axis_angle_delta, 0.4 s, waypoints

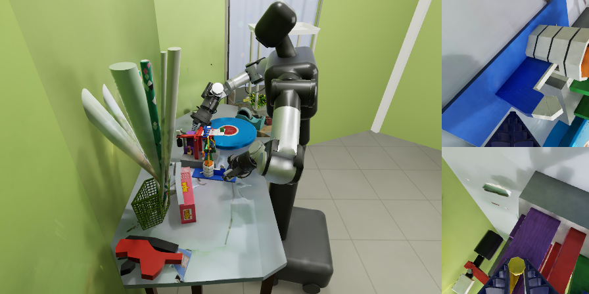R 451 -47 126, 34 72 -61, -86 -2 -50, 15. L 229 120 43, 61 -34 -71, 63 -33 70, 0. Camera 58 1124 886, 17 -81 -57, -98 -20 0

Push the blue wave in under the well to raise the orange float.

right position: 0.0 0.0 0.0; rotation: -0.58 -0.32 0.75 0.2; gripper: 0.0
left position: 1.3 0.2 0.1; rotation: 0.42 -0.89 -0.14 0.7
